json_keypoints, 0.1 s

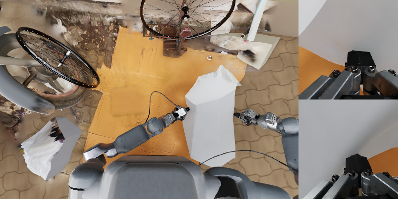R 307 -481 253, 32 61 -72, 89 -46 0, 0. L 355 -243 201, 44 -79 -42, -88 -48 -2, 0. Camera 153 0 1319, 22 2 -97, 1 -100 -2
{"right": {"points": [269.2, -554.4, 339.7, 298.6, -476.4, 252.8, 316.4, -485.7, 252.8]}, "left": {"points": [301.5, -148.3, 251.5, 346.1, -248.0, 200.6, 363.6, -238.3, 201.0]}}

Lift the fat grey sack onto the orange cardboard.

{"right": {"points": [282.9, -523.0, 385.8, 311.4, -441.4, 302.0, 329.4, -450.1, 301.9]}, "left": {"points": [308.5, -146.9, 314.0, 352.1, -249.8, 269.3, 369.8, -240.4, 269.4]}}
